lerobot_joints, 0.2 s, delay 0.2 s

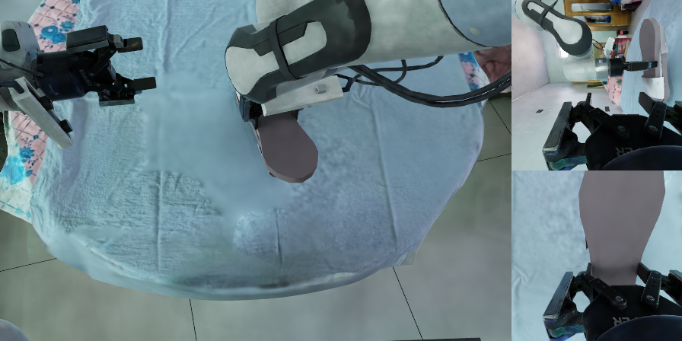R joints 20 22 6 -121 0 139 10, 498 -60 68, -9 0 -100, -27 96 2, 83. L joints 40 15 -27 -137 -83 95 61, 493 157 249, 18 -98 -1, 0 1 -100, 88. Camera 72 1 706, 44 -2 -90, -2 -100 2
{"right_j1.pos": 19.9, "right_j2.pos": 21.6, "right_j3.pos": 5.8, "right_j4.pos": -121.2, "right_j5.pos": -0.1, "right_j6.pos": 138.9, "right_j7.pos": 10.2, "right_grip.pos": 94, "left_j1.pos": 40.5, "left_j2.pos": 15.3, "left_j3.pos": -26.9, "left_j4.pos": -136.9, "left_j5.pos": -83.3, "left_j6.pos": 94.8, "left_j7.pos": 60.6, "left_grip.pos": 100}

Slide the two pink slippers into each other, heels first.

{"right_j1.pos": 20.6, "right_j2.pos": 24.7, "right_j3.pos": 5.2, "right_j4.pos": -118.7, "right_j5.pos": -1.8, "right_j6.pos": 139.7, "right_j7.pos": 10.8, "right_grip.pos": 48, "left_j1.pos": 40.5, "left_j2.pos": 15.6, "left_j3.pos": -26.9, "left_j4.pos": -136.8, "left_j5.pos": -83.3, "left_j6.pos": 94.8, "left_j7.pos": 60.6, "left_grip.pos": 100}
